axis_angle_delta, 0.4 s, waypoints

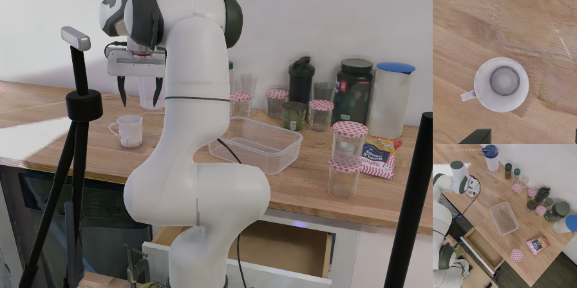R 535 360 162, -8 5 -100, 38 -92 -8, 83. Camera -612 -202 620, 87 24 -43, 27 -96 0

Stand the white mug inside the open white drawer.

position: 0.3 0.3 -0.1; rotation: 0.79 0.61 -0.03 0.3; gripper: 7.8
